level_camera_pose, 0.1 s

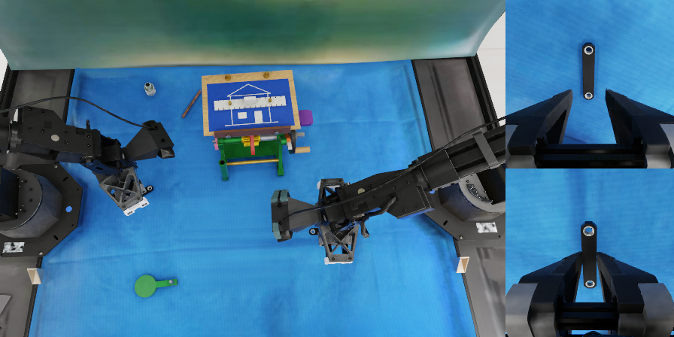R 153 711 139, 1 100 0, -3 0 100, 14. L -257 714 230, 0 100 0, 53 0 -85, 32. Camera 771, 0 93 36, 100 0 0
R538678285501600500497500600014 L436678308500600500553500415032

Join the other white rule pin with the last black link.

R537677285500600500498500600000
